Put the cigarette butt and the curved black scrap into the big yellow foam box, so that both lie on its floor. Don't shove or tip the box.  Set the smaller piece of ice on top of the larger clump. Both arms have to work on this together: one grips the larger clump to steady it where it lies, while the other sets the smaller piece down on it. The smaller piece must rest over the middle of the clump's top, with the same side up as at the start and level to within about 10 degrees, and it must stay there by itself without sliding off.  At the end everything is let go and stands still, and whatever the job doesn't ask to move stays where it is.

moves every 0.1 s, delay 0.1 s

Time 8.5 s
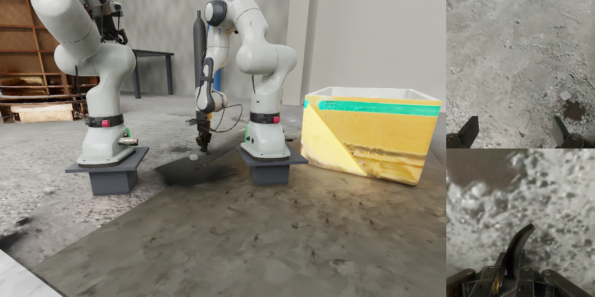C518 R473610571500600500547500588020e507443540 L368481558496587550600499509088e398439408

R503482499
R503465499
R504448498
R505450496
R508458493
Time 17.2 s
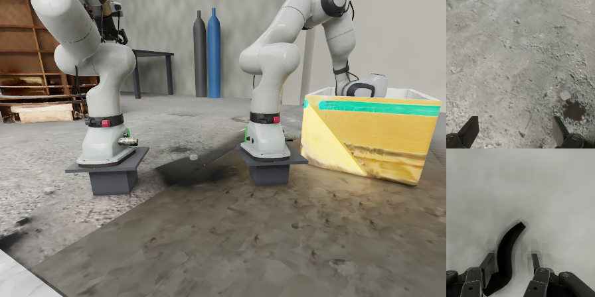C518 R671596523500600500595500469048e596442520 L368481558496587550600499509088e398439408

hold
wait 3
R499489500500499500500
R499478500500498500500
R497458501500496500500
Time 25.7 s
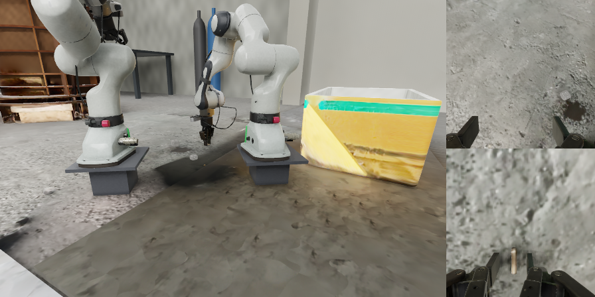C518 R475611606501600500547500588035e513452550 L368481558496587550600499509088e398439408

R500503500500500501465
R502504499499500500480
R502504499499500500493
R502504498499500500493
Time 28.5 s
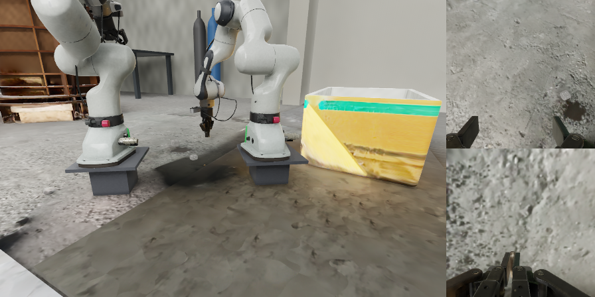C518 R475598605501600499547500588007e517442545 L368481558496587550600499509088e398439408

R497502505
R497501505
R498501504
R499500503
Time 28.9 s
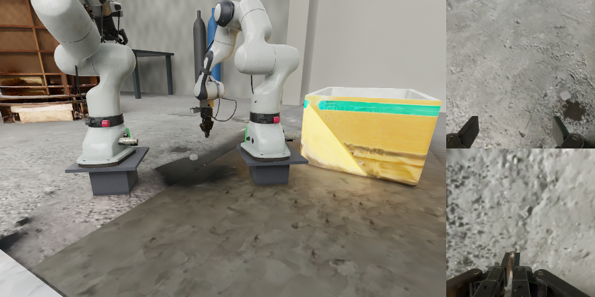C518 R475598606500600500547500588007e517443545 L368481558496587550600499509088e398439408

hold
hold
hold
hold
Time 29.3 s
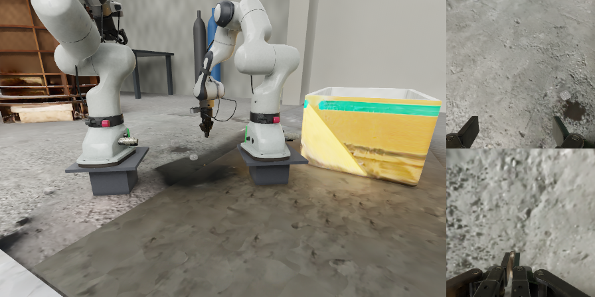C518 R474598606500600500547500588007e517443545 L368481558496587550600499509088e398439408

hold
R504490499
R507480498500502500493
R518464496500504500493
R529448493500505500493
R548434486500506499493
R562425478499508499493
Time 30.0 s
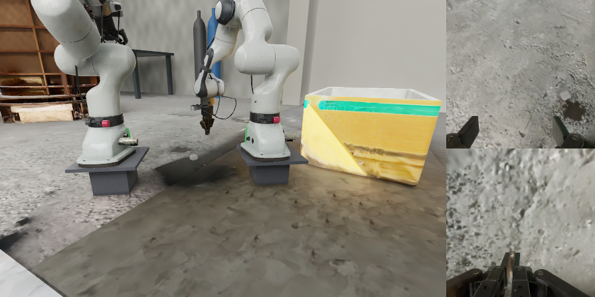C518 R476593609499600501550500587007e519439543 L368481558496587550600499509088e398439408

R573423471499509499493
R578424466499510499493
R581429463499510499493
R581434462499511499493
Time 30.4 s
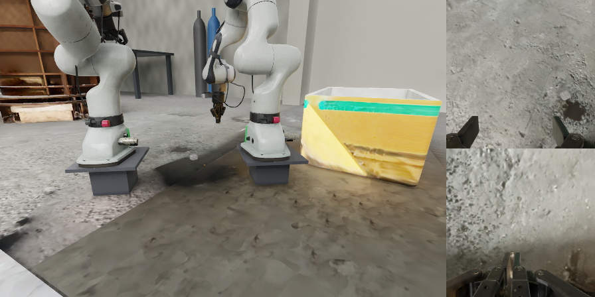C518 R495574608499600501558500582007e529426531 L368481558496587550600499509088e398439408

R582439462499512499493
R582443463499512499493
R583445464499513499493
R583447464499513499493
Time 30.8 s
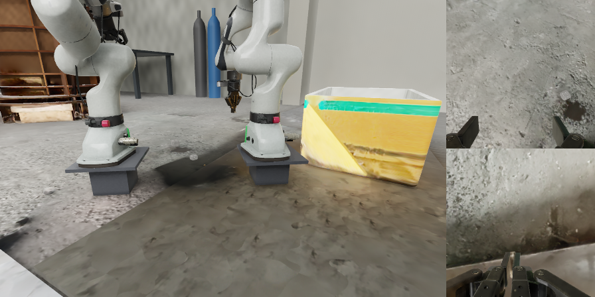C518 R518557602499600500567500574007e537415514 L368481558496587550600499509088e398439408

R582448464500513499493
R580449464500514499493
R579451463500514500493
R578453462500514500493
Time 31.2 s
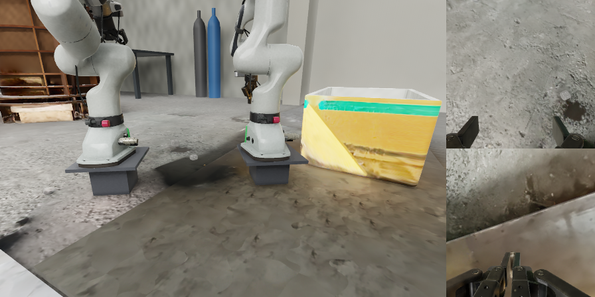C518 R542543597500600500576500565007e542411499 L368481558496587550600499509088e398439408

R579455461500514499493
R579457461500515499493
R580458460499515498493
R581459460499514497493
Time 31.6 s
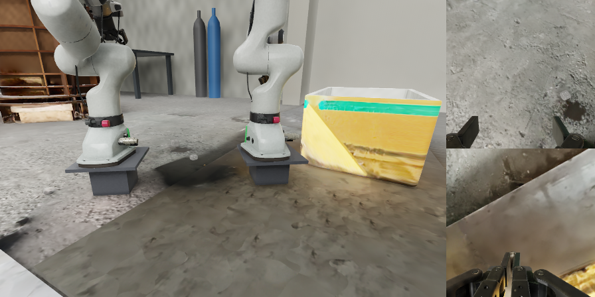C518 R566531590498600501585502552007e544410486 L368481558496587550600499509088e398439408

R582459461499514497493
R583459463499514497493
R584462462498514497493
R585465462497514497493
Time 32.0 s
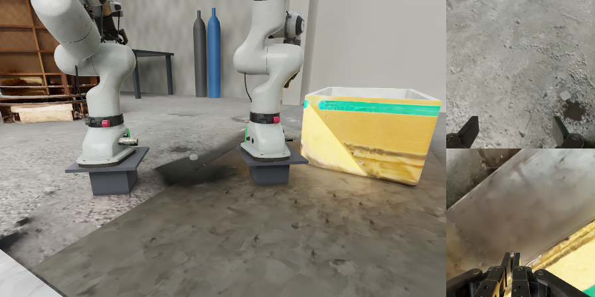C518 R592519581498600502593501538007e545410479 L368481558496587550600499509088e398439408

R586472462497515497493
R587478462497515497493
R589489463496514498493
R591500464495514498493
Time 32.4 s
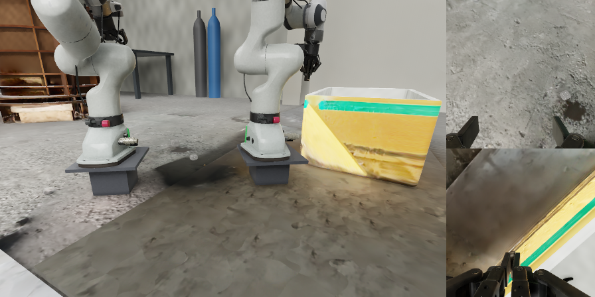C518 R617511572499600505597500523007e547410479 L368481558496587550600499509088e398439408

R591514467494514499493
R591525469494514499493
R587538474495513499493
R584547478495513500493
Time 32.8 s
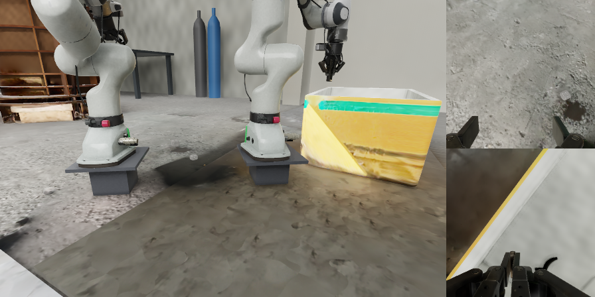C518 R642515562500600504599499510007e554411488 L368481558496587550600499509088e398439408

R577557480496513500493
R574563481496513500493
R568569482496512500493
R564573482496512500493
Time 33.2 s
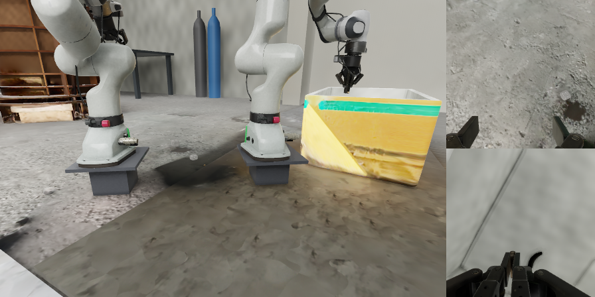C518 R660530558500600503600500499007e564415503 L368481558496587550600499509088e398439408

R558577483497511500493
R553579485497510500493
R546583487498509501493
R540585490498508501493
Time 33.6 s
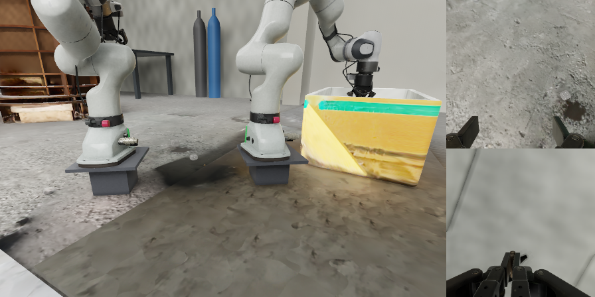C518 R675552553501600501599499489007e577426518 L368481558496587550600499509088e398439408

R532584492499506501493
R526582494499504500493
R519569496
R514557498
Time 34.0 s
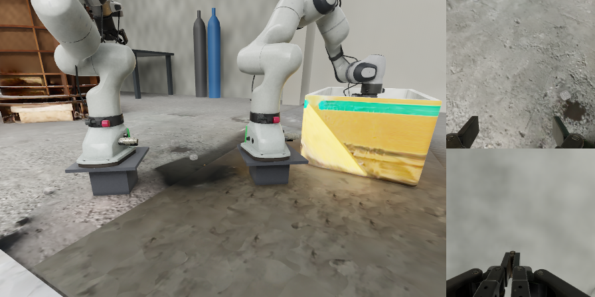C518 R683578551501600499599499484007e590441527 L368481558496587550600499509088e398439408

R510541500
R508529500
R507519500
R505513499
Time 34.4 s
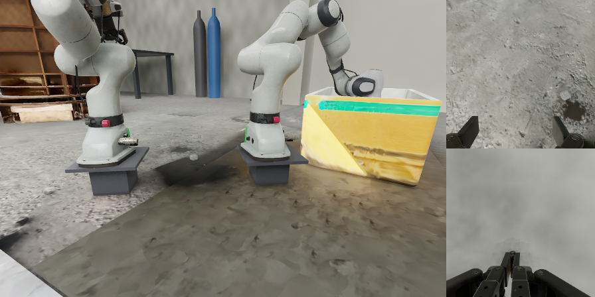C518 R685592551501600498599499483007e596451530 L368481558496587550600499509088e398439408

R505510499
R504508499
R504507498
R504506498
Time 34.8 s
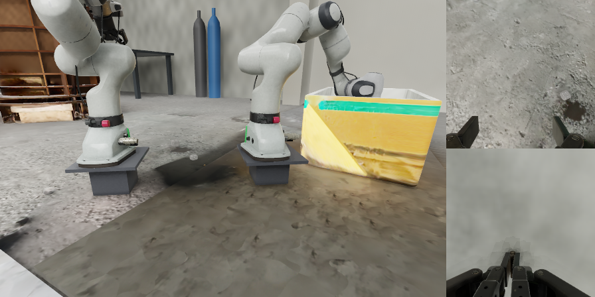C518 R685595551501600499599499483007e597453531 L368481558496587550600499509088e398439408

R504504498
R503503498
R503501498501501501533
R503501498501501501533
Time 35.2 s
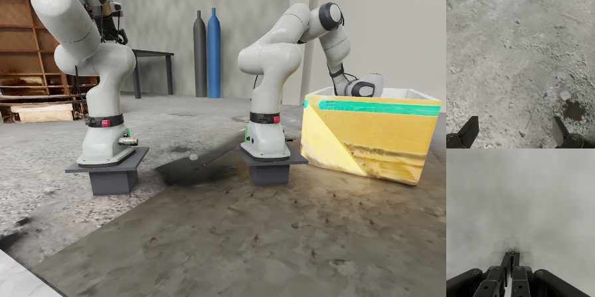C518 R685596551501600499599499483007e597454531 L368481558496587550600499509088e398439408

R503500498501501501533
R502501498501500501522
R500500499500500501510
hold
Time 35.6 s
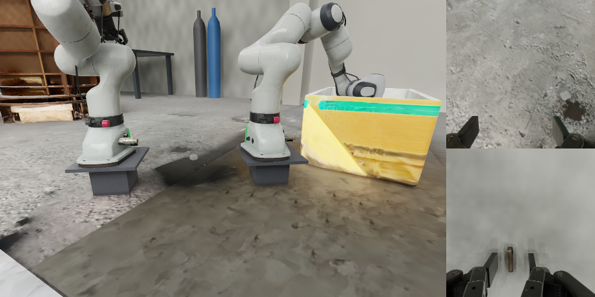C518 R687596550501600500598499482040e598454530 L368481558496587550600499509088e398439408

R498500501
R498500501
hold
hold
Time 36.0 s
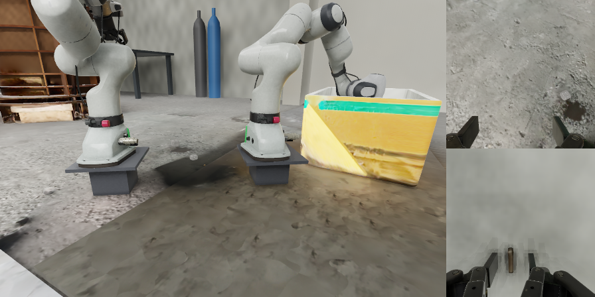C518 R686596551500600500598500483040e599454529 L368481558496587550600499509088e398439408

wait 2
R500489499
R499478499
R498458499499502500500
R496439498498503501500
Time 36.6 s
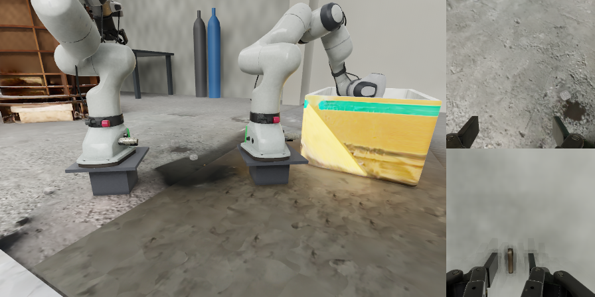C518 R687595551500600500598500483040e598453529 L368481558496587550600499509088e398439408

R491417498498505502500
R487403498498506502500
R480397498498506502500
R474397497498507503500
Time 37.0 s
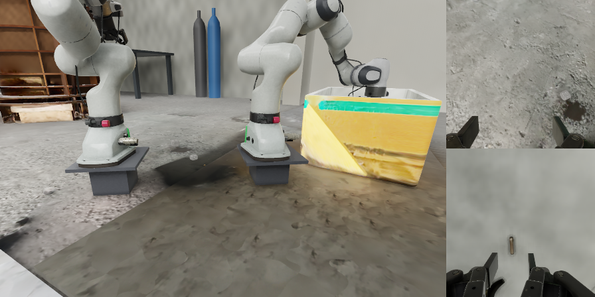C518 R688571553499600498598501479040e591443527 L368481558496587550600499509088e398439408

R465401496498507503500
R459405496497507503500
R451411498497507503500
R445415500497508503500
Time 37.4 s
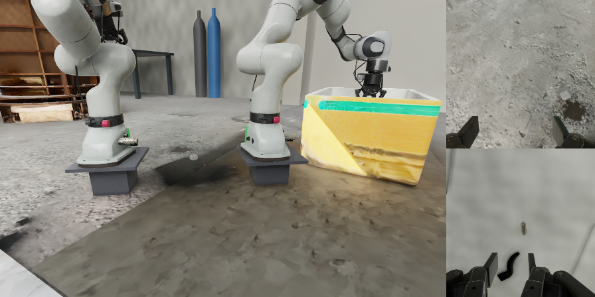C518 R683545554496600495597503474040e582431521 L368481558496587550600499509088e398439408

R435423502498508503500
R428430504498508503500
R417443506498508503520
R409453507498508503520
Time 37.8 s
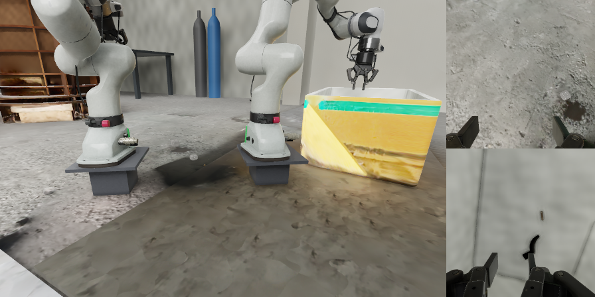C518 R668521557492599492594505467040e570420512 L368481558496587550600499509088e398438408

R403467510498508502519 L506508505500497497500
R399476512498507502507 L512516509500495494500
R397488514498507502500 L523532518499489487500
R397496515498507502500 L533546525499484481500
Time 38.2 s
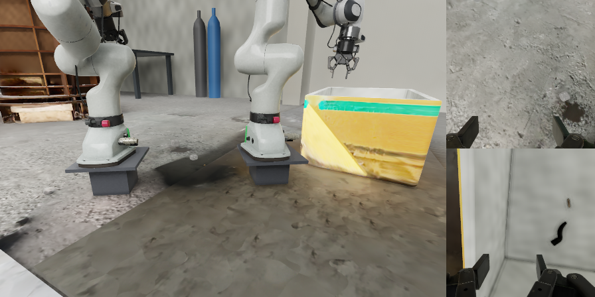C518 R644510563488599489591506459060e560413501 L369482559497587550599496512088e398437409

R400506515497507502500 L541560531497478474500
R402513514497507502500 L545569534495474470500
R405520515496507501500 L544573534493471466484
R407525516497508501500 L542573532491469465484
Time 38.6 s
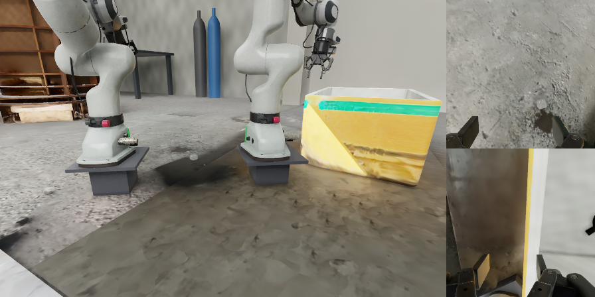C518 R616511571484598486588507452060e553411492 L380497567509586550590472532088e395429417

R409530518498508501500 L537571530489469465485
R410533520499508502500 L534569527487469465500
R410536516499509502500 L528563524486471468500
R410537512499509503500 L524558522486473470500
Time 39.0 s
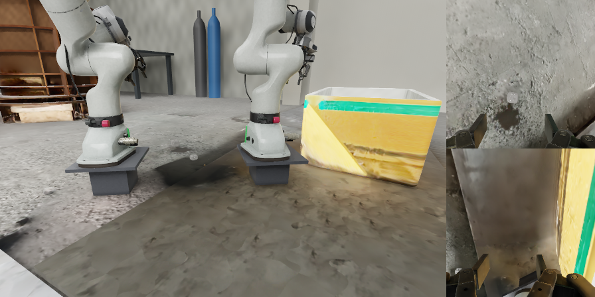C518 R590519579482597481584506446060e550410492 L391517575525584547562448559072e387417436

R411539505498509502500 L520549521487476474500
R412541500498509502500 L518544521488478477500
R413543494497509502500 L515541520489481480500
R414545490497509502500 L512541519489482481500
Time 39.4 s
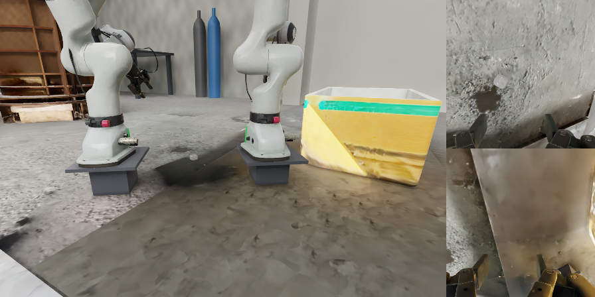C518 R564530582478595479580505440060e547410494 L399532579538581544528444578072e380411457

R416546483497509502500 L511545519488482481500
R418548479497509502500 L513549520486482479500
R420548472497509501500 L516559522484480476500
R422548468497508501500 L517567525481478474500
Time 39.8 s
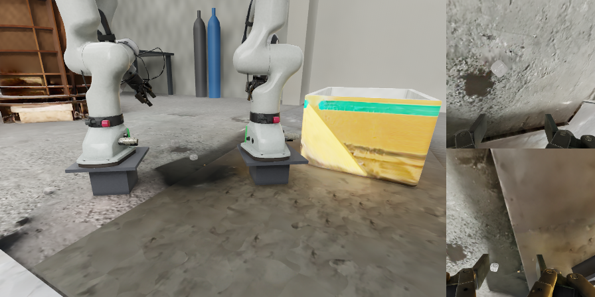C518 R538542579474594477575505435060e544410496 L404544583548577542500452588072e383411476

R425548462496508500500 L518577527479477474500
R427547459496508500500 L518583528477477474500
R429548456497508500500 L520588529476478475500
R431548454497507500500 L521590529476479476500
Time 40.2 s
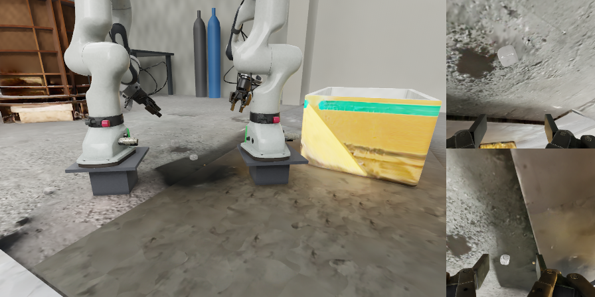C518 R514555570471592475571504430060e540411500 L412562588561569540469475592072e394417503

R433549453497507499500 L521582527482485483500e518565585
R435549453497506499500 L522574524488490489500e511560567
R437551454497506498500 L518555520493493494500
R439552454497506498500 L515537517496495496500
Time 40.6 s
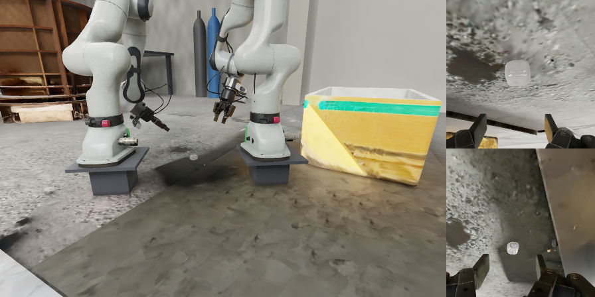C518 R488569557467590473567503425060e531414508 L419588595567565536455497589072e402435528

R442554456498504498500 L508519512498496497500
R443555459499502498500 L503507508499496498500
R450551468 L500500505500496498500
R457548474 L498498503500496498500
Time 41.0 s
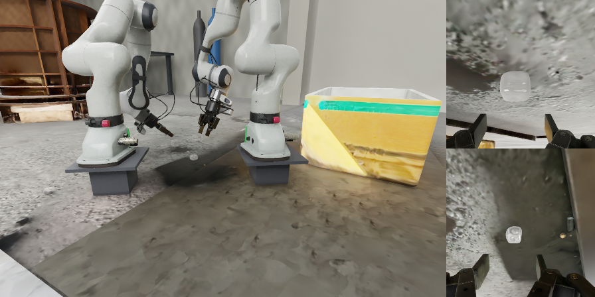C518 R472581545466590472564500423060e522419517 L422593597567565536454499589072e403441533

R470540483 L499498501499497498500
R480533488 L499498501499497498500
R492521495 L499499501499497498500
R499512498
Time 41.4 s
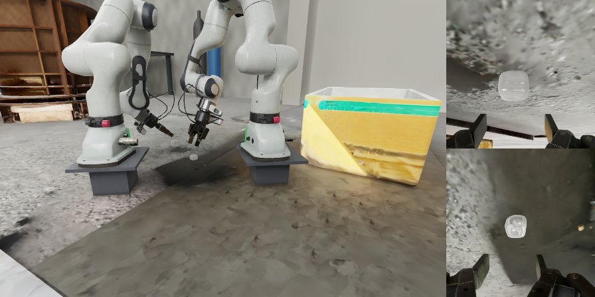C518 R460592538467590471564499423060e513427526 L421593598567565537452499588072e403441533

R504505500
R506501500503500498500
R507500499503500498500 L501500498
R507500499502500498500 L501500498
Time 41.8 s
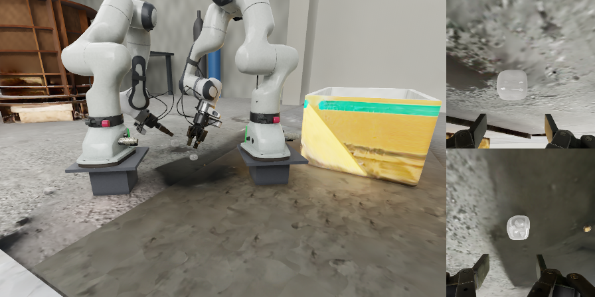C518 R459594539466590471564499423060e512430529 L421593598567564538451500587072e402441533

R507500497 L500500498
R507500496
R506500496
R505500496
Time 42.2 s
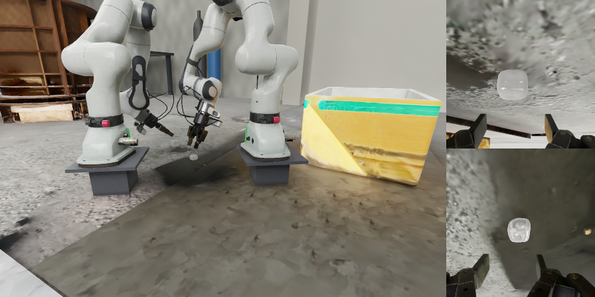C518 R460595539467590473564500423060e511430529 L421593598567564538451500587072e402441533

R503499497
R501498499
R500498500
R500498501
